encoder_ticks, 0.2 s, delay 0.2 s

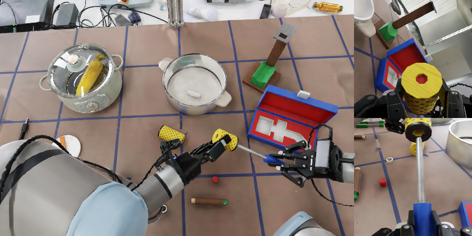R joints 39 -103 150 -100 -45 -139, 337 -282 98, 27 76 -59, 95 -32 2, 24. L joints -120 -131 -133 74 68 -61, 386 -122 168, 60 -78 -17, -25 -38 89, 46. Camera 174 -15 800, 41 3 -91, -2 -100 -5
2487,872,3750,911,1534,466,24,681,557,536,2891,2820,1358,46

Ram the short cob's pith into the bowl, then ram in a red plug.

2538,801,3755,827,1339,508,0,681,557,536,2891,2820,1358,6
